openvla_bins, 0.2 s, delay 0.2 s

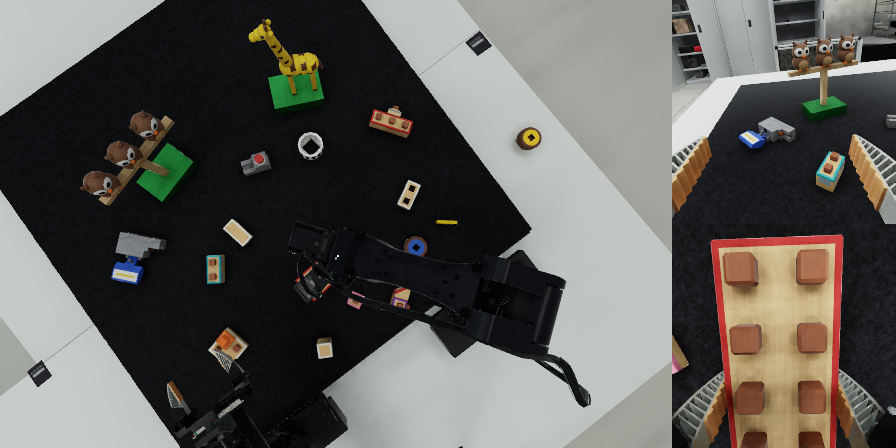R -9 93 789, -15 26 96, -66 -74 10, 64. L -245 262 619, -59 -81 6, 81 -58 12, 90. Camera 833, 0 -6 -100

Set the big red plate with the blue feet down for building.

128 128 128 128 128 128 118 128 128 128 128 128 128 255
